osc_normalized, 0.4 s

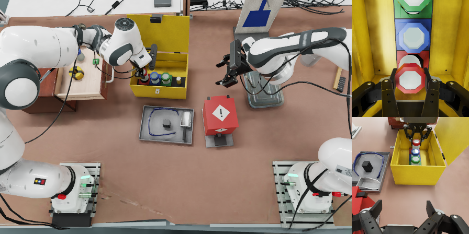R 455 -149 171, 7 70 -71, 99 -10 0, 88. L 534 214 80, 0 -1 -100, -100 10 -1, 46. Camera -39 5 1038, 32 4 -95, -1 -100 -5

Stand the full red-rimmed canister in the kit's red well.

[0.000, 0.000, 0.000, 0.000, 0.000, 0.000, -0.99, 0.001, 0.001, 0.001, 0.000, 0.000, 0.000, 0.86]
